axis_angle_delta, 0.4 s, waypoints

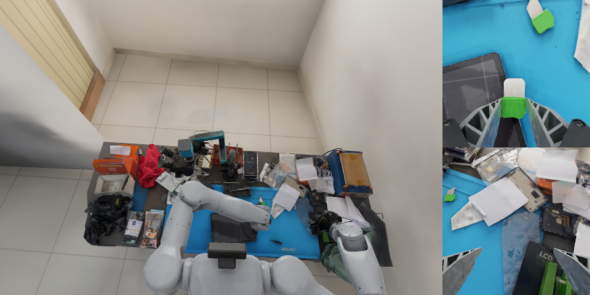R 260 -444 142, 54 15 -83, 34 -94 4, 82. L 247 -155 39, 14 -2 -99, -14 -99 0, 28. Camera 25 17 1273, 47 1 -88, 3 -100 0

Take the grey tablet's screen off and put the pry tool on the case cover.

right position: 0.0 4.4 -1.3; rotation: -0.43 0.78 -0.46 17.4
left position: 3.3 4.9 0.0; rotation: -0.01 -0.01 -1.00 26.7; gripper: 0.1
